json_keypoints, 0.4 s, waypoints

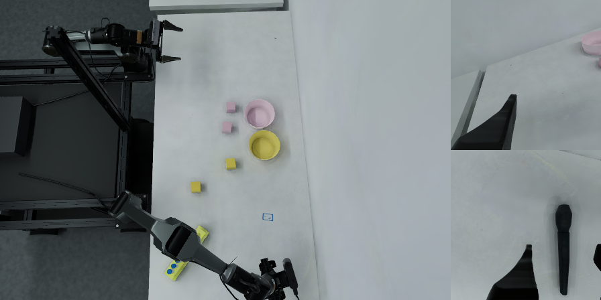R 497 -542 62, 35 9 -93, 24 -97 0, 69. L 179 297 160, 96 -1 -27, -10 -94 -33, 100. Camera 331 -473 1297, 1 29 -96, 100 -3 0
{"right": {"points": [454.8, -552.9, 173.9, 486.7, -499.3, 62.1, 507.6, -585.7, 62.0]}, "left": {"points": [63.2, 298.0, 192.0, 172.5, 240.6, 139.7, 185.0, 352.8, 179.7]}}

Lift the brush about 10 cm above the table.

{"right": {"points": [460.6, -564.5, 161.5, 489.7, -510.7, 49.2, 512.2, -596.1, 48.9]}}
